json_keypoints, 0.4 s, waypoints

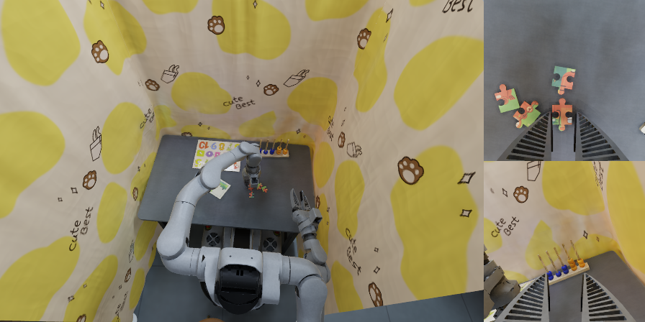R 426 -262 212, 97 16 -17, 7 -91 -41, 47. L 547 -24 23, 0 1 -100, -20 98 1, 32. Camera -159 3 1384, 54 2 -84, 8 -100 2
{"right": {"points": [309.6, -280.7, 233.3, 423.9, -231.5, 226.3, 428.7, -292.4, 198.5]}, "left": {"points": [547.2, -25.0, 143.3, 542.4, 1.0, 23.4, 552.5, -49.5, 23.1]}}

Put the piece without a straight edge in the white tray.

{"right": {"points": [309.8, -280.6, 233.5, 424.0, -231.3, 226.6, 428.9, -292.3, 198.7]}, "left": {"points": [545.9, -27.4, 133.9, 541.1, -1.2, 14.0, 551.2, -52.2, 13.8]}}
